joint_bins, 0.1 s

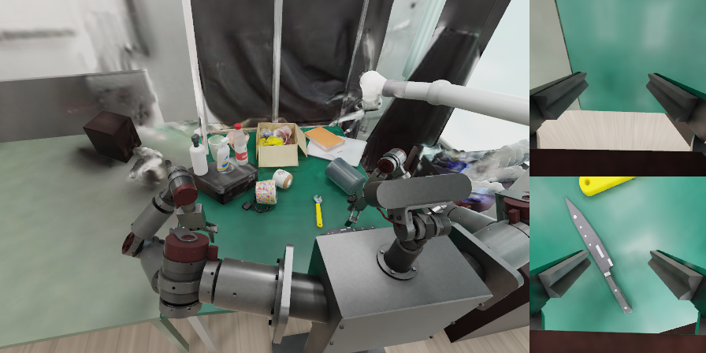R joints 149 -78 -105 -74 36 117 -26, 408 -189 49, 8 18 -98, 88 -47 -2, 81. L joints 36 48 -65 -115 -80 130 -69, 306 464 149, -2 0 -100, -2 -100 0, 82. Camera -253 277 1004, 72 -9 -69, -13 -99 -1

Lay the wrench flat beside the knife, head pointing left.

132 121 129 138 117 121 147 255 128 128 128 128 128 128 128 253
